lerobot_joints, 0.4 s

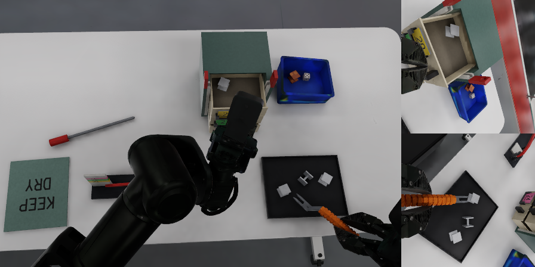R joints -36 -108 80 -134 -60 10 4, 280 -314 91, 42 40 -81, 69 -72 0, 18. L joints -28 1 -40 -106 54 66 52, 501 -116 137, 70 -31 -64, -40 -92 0, 0. Camera 174 11 858, 38 -4 -92, -2 -100 4
{"right_j1.pos": -36.2, "right_j2.pos": -107.9, "right_j3.pos": 80.2, "right_j4.pos": -134.4, "right_j5.pos": -60.0, "right_j6.pos": 9.5, "right_j7.pos": 4.0, "right_grip.pos": 19, "left_j1.pos": -27.5, "left_j2.pos": 1.2, "left_j3.pos": -39.6, "left_j4.pos": -106.4, "left_j5.pos": 53.8, "left_j6.pos": 65.6, "left_j7.pos": 51.8, "left_grip.pos": 0}

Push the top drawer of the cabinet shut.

{"right_j1.pos": -36.1, "right_j2.pos": -108.0, "right_j3.pos": 80.2, "right_j4.pos": -134.4, "right_j5.pos": -59.9, "right_j6.pos": 9.5, "right_j7.pos": 4.1, "right_grip.pos": 0, "left_j1.pos": -37.6, "left_j2.pos": 2.9, "left_j3.pos": -42.4, "left_j4.pos": -95.1, "left_j5.pos": 57.8, "left_j6.pos": 59.9, "left_j7.pos": 48.3, "left_grip.pos": 0}
